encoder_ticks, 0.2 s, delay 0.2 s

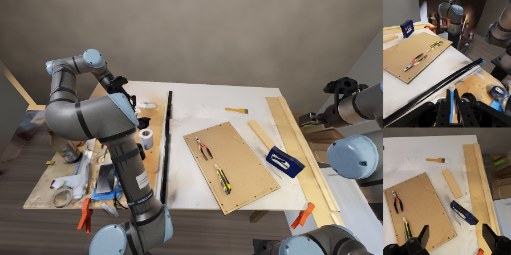R joints -72 -53 -112 -78 81 15, 372 -370 429, 48 -1 -88, 0 -100 1, 88. L joints -61 -131 -53 -140 71 -200, 567 362 244, -51 -65 -56, -82 57 9, 9. Camera -86 56 899, 66 1 -75, 5 -100 3
1223,1442,779,1161,2971,2216,88,1350,563,1450,455,2854,-228,9

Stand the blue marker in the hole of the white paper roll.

1223,1442,779,1161,2971,2216,88,1314,502,1556,352,2797,-331,0
